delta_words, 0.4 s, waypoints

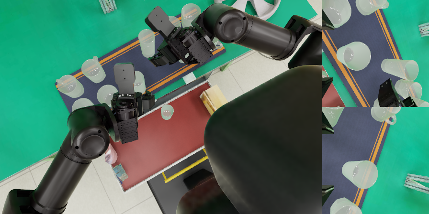R -10 677 334, -46 82 33, 59 1 81, 79. L -91 682 180, -4 82 57, 100 0 8, 79. Camera 828, 0 98 20, 100 0 0

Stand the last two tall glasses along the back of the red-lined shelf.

R left 27 up 11 away 57 tipaway 0 L right 2 up 18 away 39 cw 1 close 1
